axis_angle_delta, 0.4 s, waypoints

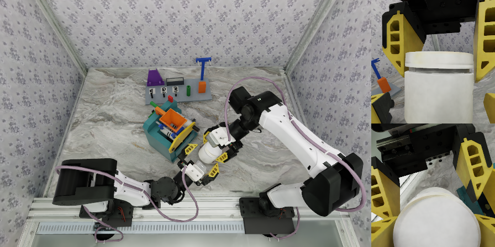R 155 -90 219, -31 66 -69, 84 53 13, 62. L 141 -66 195, 72 -69 6, -66 -72 -22, 85. Camera -112 -3 855, 50 1 -86, 0 -100 -1

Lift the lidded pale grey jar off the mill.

right gripper: 2.0
left position: 1.3 -1.5 -0.6; rotation: 0.98 0.10 -0.17 1.7; gripper: 8.6
